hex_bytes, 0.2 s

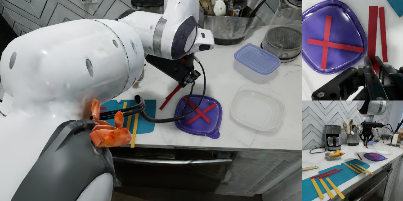R 39 592 486, 1 100 0, -71 0 71, 12. Camera 702, -10 81 57, 99 12 0

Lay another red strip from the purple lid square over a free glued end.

845826808802801827FFF
